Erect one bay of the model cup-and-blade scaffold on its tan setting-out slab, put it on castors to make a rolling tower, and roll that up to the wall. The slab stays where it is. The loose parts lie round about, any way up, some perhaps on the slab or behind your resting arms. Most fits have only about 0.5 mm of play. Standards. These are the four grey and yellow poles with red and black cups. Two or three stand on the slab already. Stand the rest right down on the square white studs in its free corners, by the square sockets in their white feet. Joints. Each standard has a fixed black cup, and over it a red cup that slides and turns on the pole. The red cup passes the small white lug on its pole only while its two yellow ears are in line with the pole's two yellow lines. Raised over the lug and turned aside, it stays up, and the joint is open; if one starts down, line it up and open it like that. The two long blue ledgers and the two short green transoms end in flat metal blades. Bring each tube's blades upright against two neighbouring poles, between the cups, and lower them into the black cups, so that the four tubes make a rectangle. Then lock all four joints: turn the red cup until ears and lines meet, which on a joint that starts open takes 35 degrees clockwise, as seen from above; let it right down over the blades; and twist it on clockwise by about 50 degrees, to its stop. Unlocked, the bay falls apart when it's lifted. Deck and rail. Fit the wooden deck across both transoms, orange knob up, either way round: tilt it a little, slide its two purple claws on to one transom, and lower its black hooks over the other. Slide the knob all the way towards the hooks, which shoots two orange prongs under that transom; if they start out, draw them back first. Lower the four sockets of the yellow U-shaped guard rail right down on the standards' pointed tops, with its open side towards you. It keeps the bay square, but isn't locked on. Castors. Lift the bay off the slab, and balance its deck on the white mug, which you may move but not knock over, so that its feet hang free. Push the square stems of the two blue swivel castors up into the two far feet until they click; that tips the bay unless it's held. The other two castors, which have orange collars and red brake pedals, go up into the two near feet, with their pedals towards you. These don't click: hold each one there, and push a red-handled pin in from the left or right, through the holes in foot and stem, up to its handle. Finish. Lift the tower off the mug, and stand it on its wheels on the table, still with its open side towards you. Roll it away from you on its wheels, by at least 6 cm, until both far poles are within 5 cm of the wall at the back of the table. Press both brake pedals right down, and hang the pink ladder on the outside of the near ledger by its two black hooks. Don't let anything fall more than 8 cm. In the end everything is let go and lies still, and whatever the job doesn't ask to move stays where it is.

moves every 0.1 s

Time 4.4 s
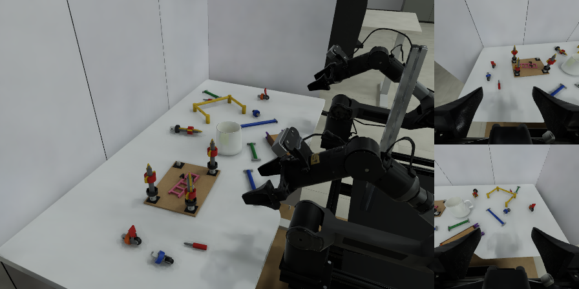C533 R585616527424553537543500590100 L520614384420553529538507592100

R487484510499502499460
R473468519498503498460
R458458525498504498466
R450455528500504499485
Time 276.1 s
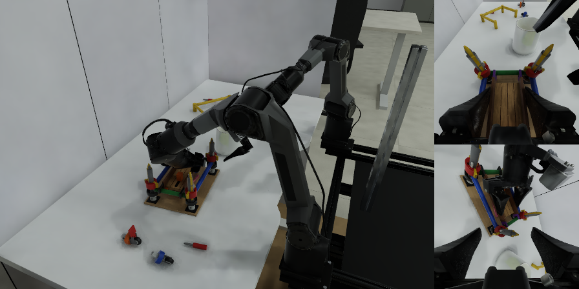C533 R498632449430572503442441557099 L479646447520570569596501470066

hold
hold
hold
L499501500500500500521
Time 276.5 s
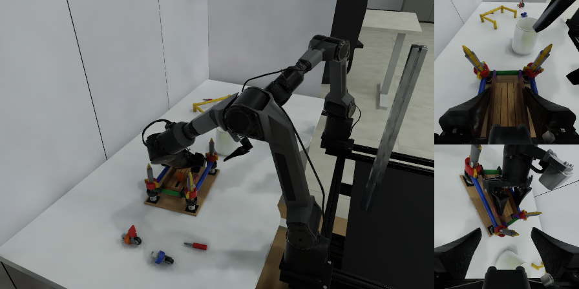C533 R498632449430572503442441557099 L479647447521569569595501470066

L499501500500500500521
L499500500500500501513
L499498500
L499498500
L499498500
L495488490
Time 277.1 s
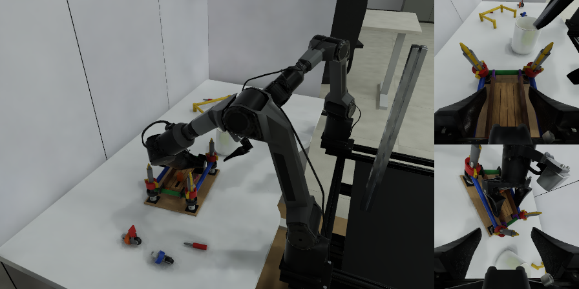C533 R498632449430572503442441557099 L479647447522569569595500470085

L492478479
L494480482
L497487489
L500495496
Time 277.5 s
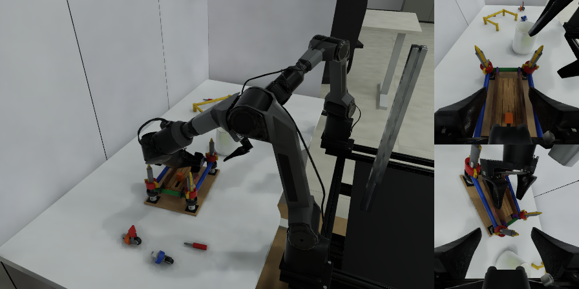C533 R498632449430572503442441557099 L477642442520569570596501472085

L501497498
L501498498
L500498498
L500498499
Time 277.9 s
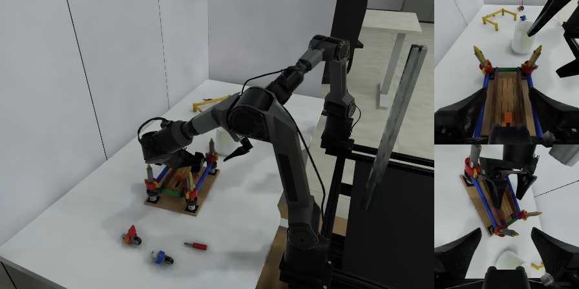C533 R498632449430572503442441557099 L478642442521569569596501471085

hold
hold
hold
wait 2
R506496514 L503497509499498499500
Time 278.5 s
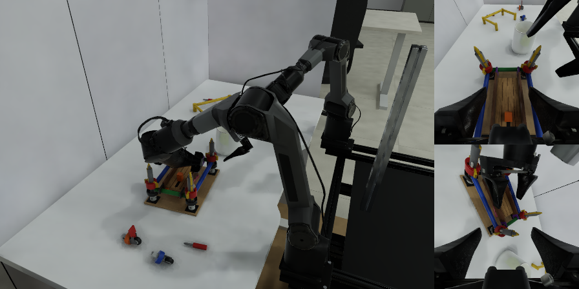C533 R498632449430572503442441557099 L478642442521569569596501470085

R511493527 L506494519498496499500
R514491534 L507492524498495499500
R514488538 L501495517496490499500
R514487539 L496498508495486498500
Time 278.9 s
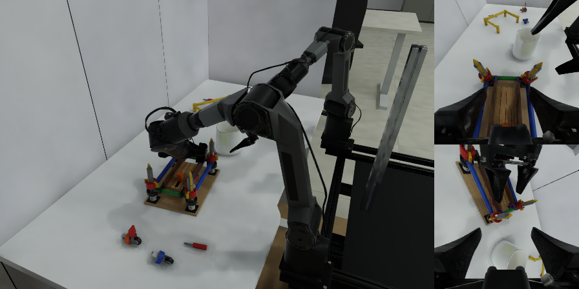C533 R503630460431572504442442557099 L480639448518571568597497477085

R514488537 L494500502494484498500
R508491524 L494502498492482496500
R503495512 L495504495491479495500
R501497504 L494505493490477495491
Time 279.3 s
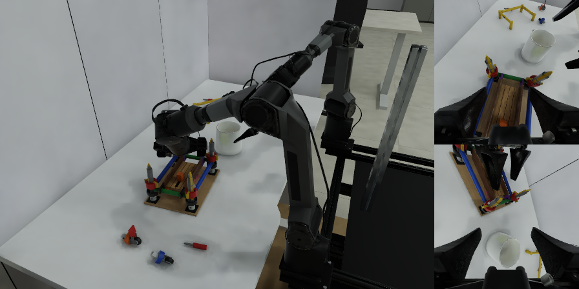C533 R506628467431572504443442557099 L478638448509575565600493494085

R501498502 L493505492490476495491
R500498502 L492505492490476495482
R500498502 L492505491490476495482
R500498502 L492505491491476495482
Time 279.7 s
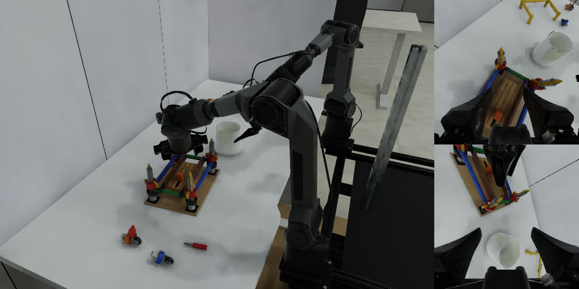C533 R506628467430572503442442557099 L476638445497583556596487523059

L491504491491476496482
L491504491491476496482
L491503491491476496482
L490501492491476496486
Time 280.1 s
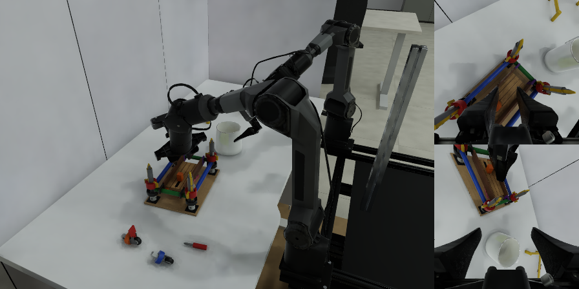C533 R506627467430572503442441557099 L474639441490589544586485549033

L489499493491476497493
L489498493491477497500
L490500492491477497500
L491502492491477496500
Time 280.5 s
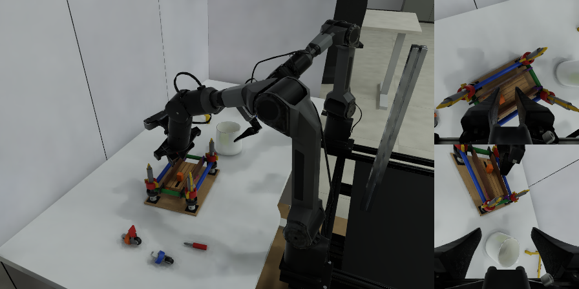C533 R506627467430572503442441557099 L471638439483594531569489571029

L492504492491477495500
L494505492490478495500
L495505491490478495500
L498507490490478495500
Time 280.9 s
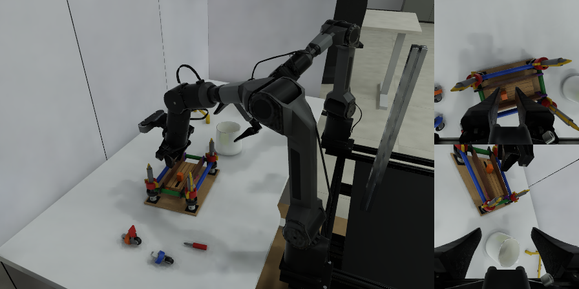C533 R506627467430572503442442557099 L469638436482597516548494588029

L501508489490477495500
L506508492493484496500
L508508494496492498500
L509508497
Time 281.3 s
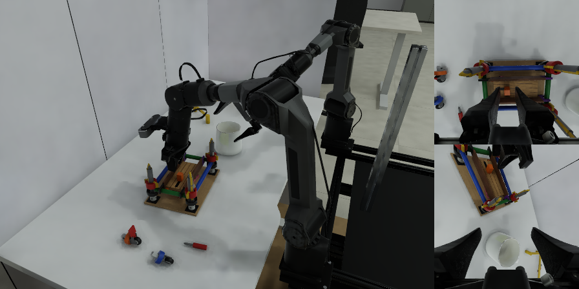C533 R506627467430572503442442557099 L471639433484599506531499595029

L510508497
L509506498499500501500
L507505499
L506505500
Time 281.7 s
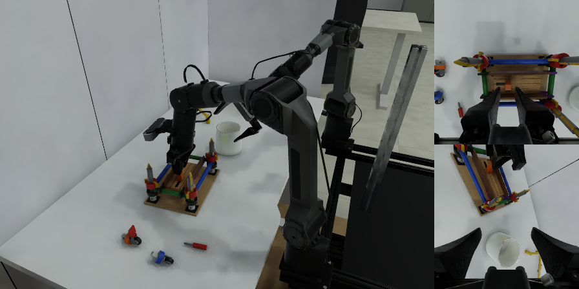C533 R506627467430572503442442557099 L474640431486599504530501595029

L505505500501500501500
L502504501
L500503502
L500503503
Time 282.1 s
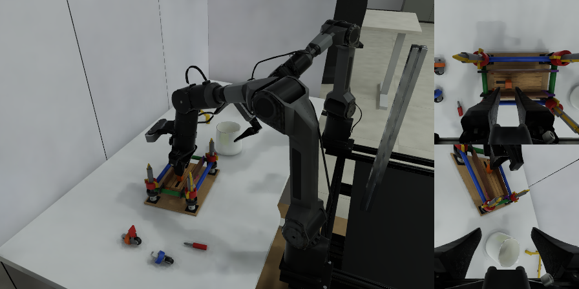C533 R506627467430572503442442557099 L475641431486599504530501595029

L500503503
L500503503
L500502502
hold
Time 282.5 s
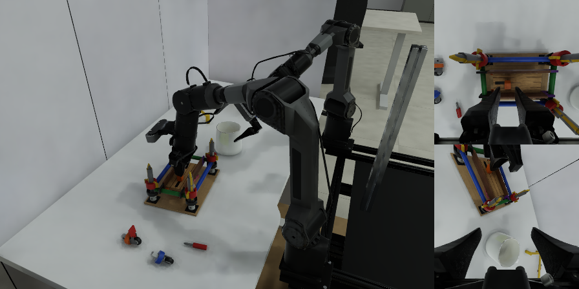C533 R506627467430572503442442557099 L475641431485599505530500595029

hold
hold
hold
L498506501500500501500
L497512501500500502500
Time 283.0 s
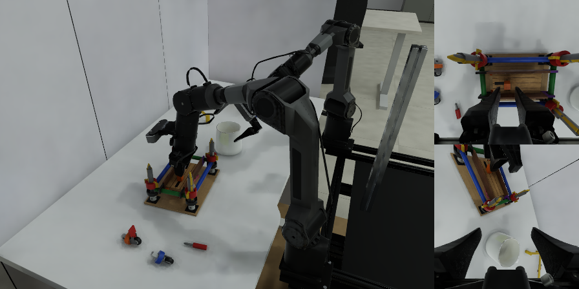C533 R506627467430572503442442557099 L475641431484599505530500595029

L495516501
L495517500
L496514499
L497510499
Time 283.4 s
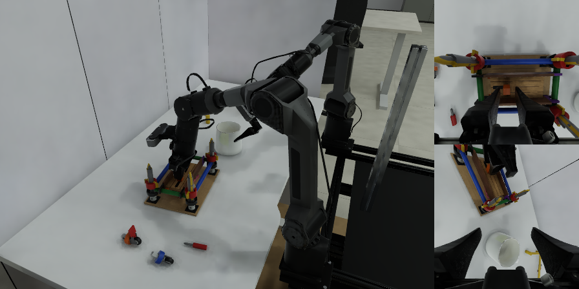C533 R506627467430572503442442557099 L474645432482598506531499595029

L498507498499499500494
L498505498499499500494
L499505498498499499488
L499504498498499499488
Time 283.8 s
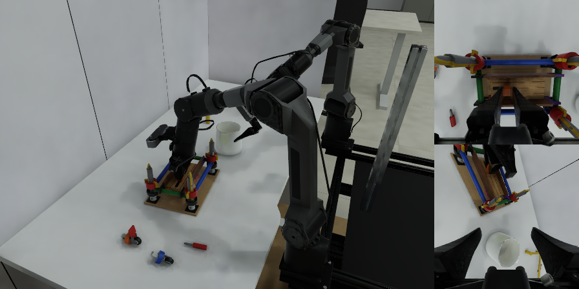C533 R506627467430572503442442557099 L474646432482598506530500595016

L499503498499499499489
L499501499499500499492
L499501499499500499495
L500501499499500500495
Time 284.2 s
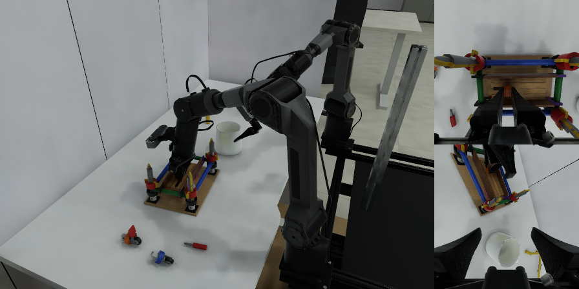C533 R506627467430572503442442557099 L474646432482598505530500595014

L499501494500500500504
L497501489
L496501485
L496501483
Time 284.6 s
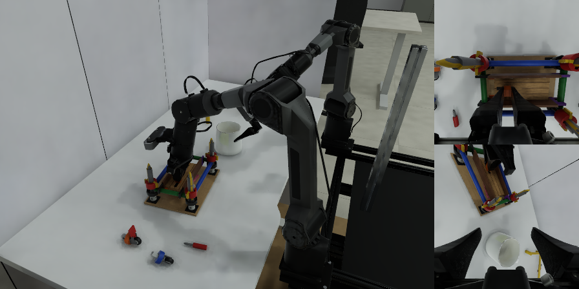C533 R506627467430572503442442557099 L473646429482598505530500595014

L496501482
L497502482
L499501487
L501501493
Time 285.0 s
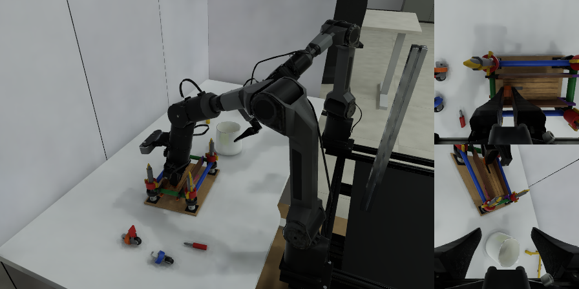C533 R506627467430572503442442557099 L471646425482598505530500595014

L502501497500500500514
L502501497500500500514
L502501497500500500509
hold
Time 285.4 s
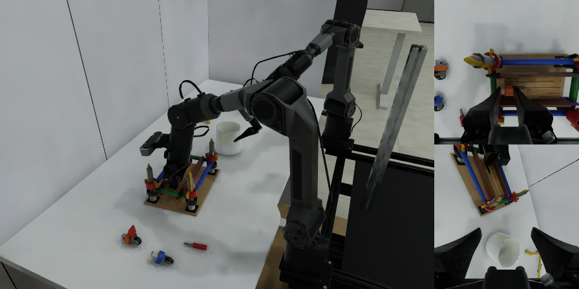C533 R506627467430572503442442557099 L472647424483598505530501595026

hold
L499498501
L502485501
L505473500
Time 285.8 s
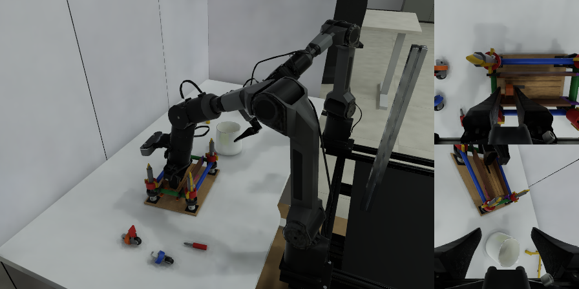C533 R506627467430572503442442557099 L472646424482598505530501595026

L504476499
L503484500
L502493501
L501496502
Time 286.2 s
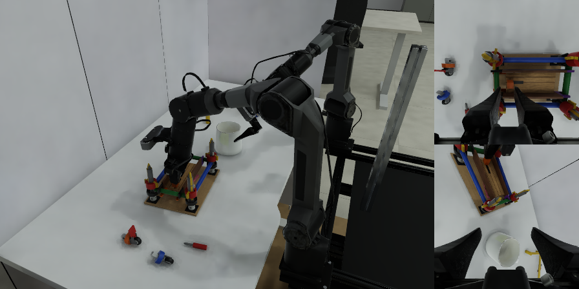C533 R506627467430572503442442557099 L473642423482598505529501596026

L500496502
L500496503
L500496503
L501498502
hold
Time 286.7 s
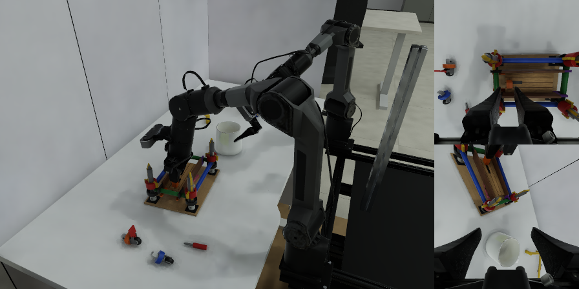C533 R506627467430572503442442557099 L473641424482598505530501595026

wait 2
R503495513494505499500
R506489527488511499500
R505490524489510499500
R506489526487511499500
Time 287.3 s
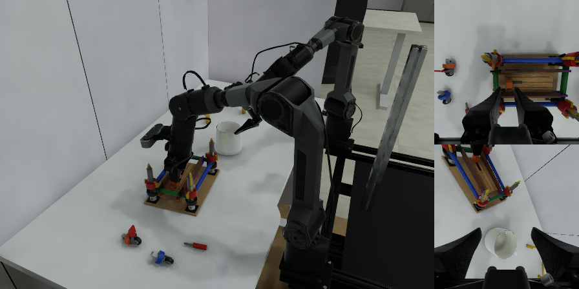C533 R507624475431572503448448567099 L473641424482598505530501595026

R507488529485512499500
R506491523488510500500
R506490525487511500500
R507490529485512500500
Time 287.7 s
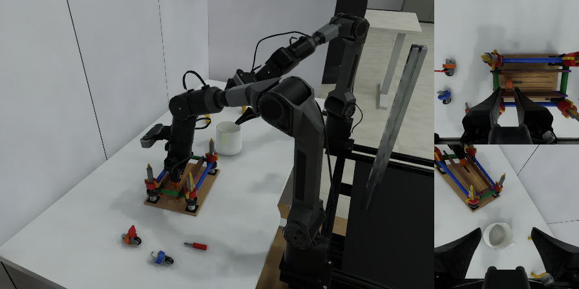C533 R509621482432573501456457578099 L473641424482598505530501595026

R505492522488510499500
R505493525488510499500
R506493529486512499500
R508494537483515500500
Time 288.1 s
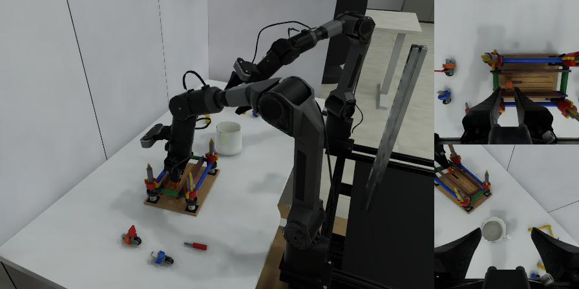C533 R512618492432574500468471590099 L473641424482598505530501595026

R509494538481516500500
R508497538481515500491
R508498538481515500491
R508499537481515500482
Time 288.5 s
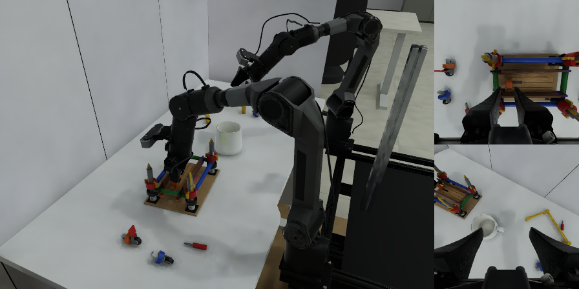C533 R515617508433574497489494599088 L473641424482598505530501595026

R508500537481515500482
R507500538482515500482
R508500538482515500482
R509500537481515499482
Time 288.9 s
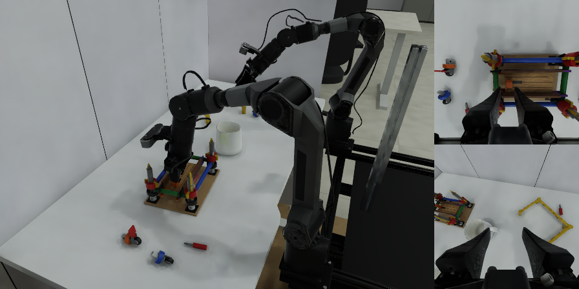C533 R518616522432573495509515599059 L473641424482598505530501595026

R510501537481515499482
R509502537481515499482
R509502536481515499483
R508506536481515499490
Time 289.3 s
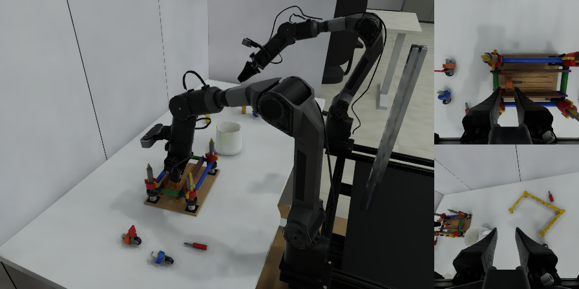C533 R522616536431572494528535589033 L473641424482598505530501595026

R507510537480514499500
R506516536481514499500
R505520535482513499500
R503517525486509499500
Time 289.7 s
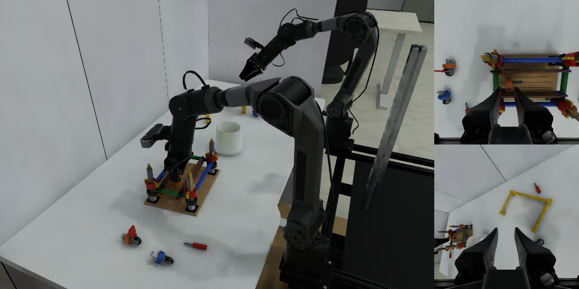C533 R524621548430571493543551574032 L473641424482598505530501595026

R503522522487508499500
R504527522487508500500
R504530523487508500500
R504533523486509499500
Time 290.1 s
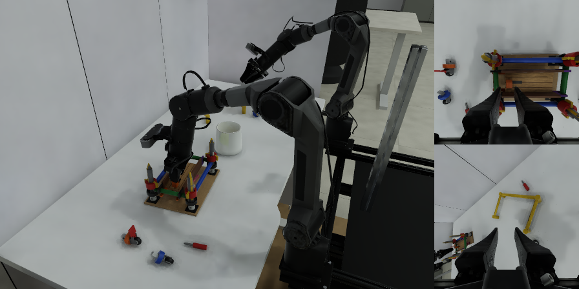C533 R526628557429570492551560562032 L473641424482598505530501595026

R504533524486509499500
R504532522486509500500
R503523514490506500500
R502520510491504500500
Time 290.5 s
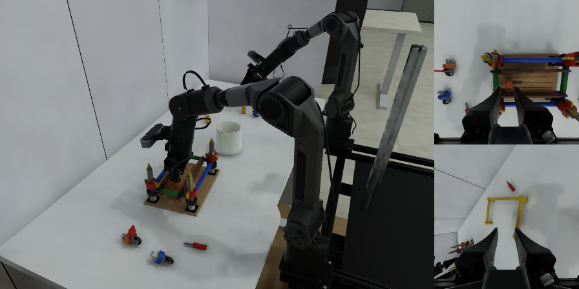C533 R528637565428569492558566548032 L473641424482598505530501595026

R501517509492503500500
R501517509492503500500
R500514508493503500500
R499511506495502501500
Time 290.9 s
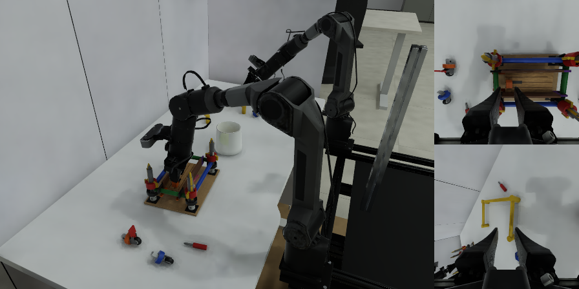C533 R529642568429569491561568541032 L473641424482598505530501595026

R499508506496501501500
R499507505496501501500
R499507505496501501500
R498507505496501501500
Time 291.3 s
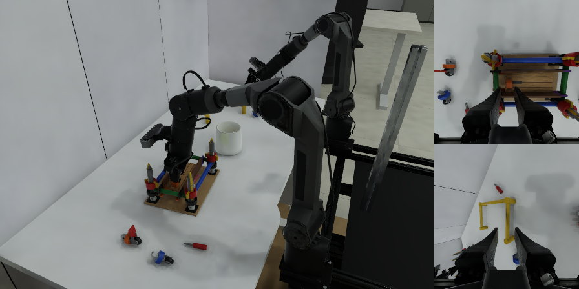C533 R530645570428569491562570536032 L473641424482598505530501595026

R498506504496501501500
R497504502497500501500
R497502500
R497501499
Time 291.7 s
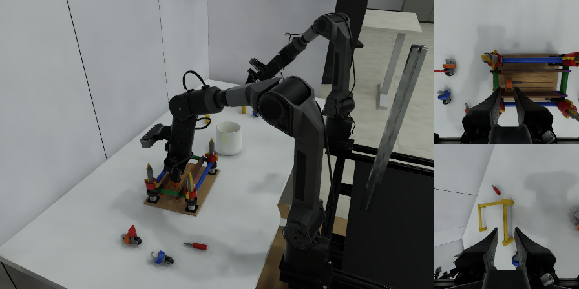C533 R530646571428569491563570534032 L473641424482598505530501595026

R497500499
R497500499
R498500499
hold
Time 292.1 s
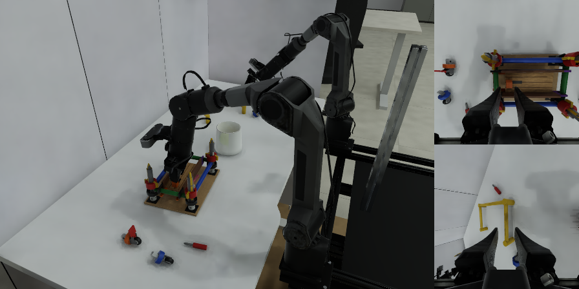C533 R529646571428568489562571534032 L473641424482598505530501595026

hold
hold
hold
R489510498
R478520496
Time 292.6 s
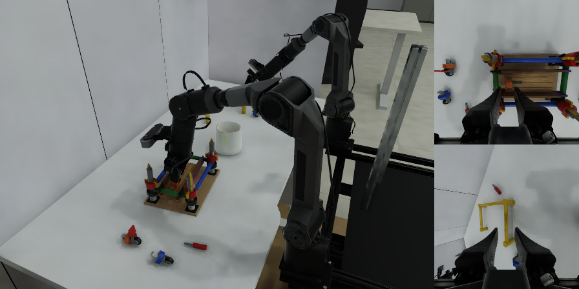C533 R528647571427568489561572533032 L473641424482598505530501595026

R475523496
R476521497
R481516499502500500500
R483514499
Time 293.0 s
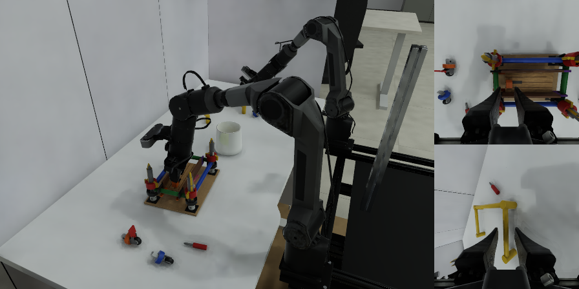C533 R521654570427568488561572533032 L473641424482598505530501595026

R489509499
R494505499
R497502500
R498501500
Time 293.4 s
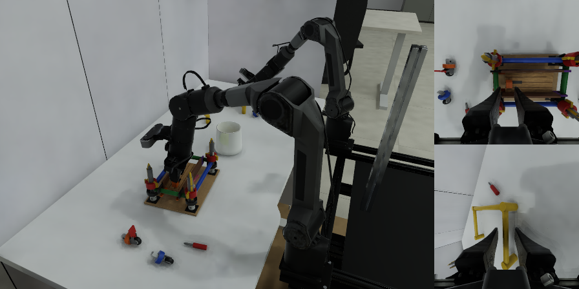C533 R519656569427567489561572533032 L473641424482598505530501595026

R498501499502500500491
R499501499501500500491
R499501499501500499483
R500501498500500499485
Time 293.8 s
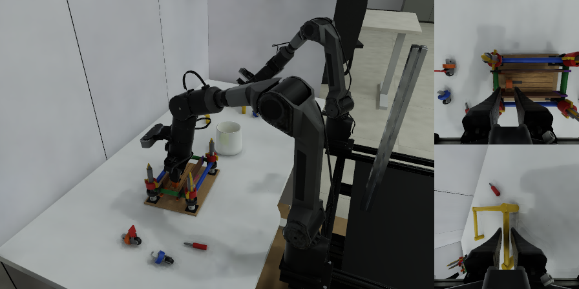C533 R518656570427567490561571534014 L473641424482598505530501595026

R501501498500500499488
R501501499500500500491
R501501499500500500495
R501501499500500499495
R504490500500500499495
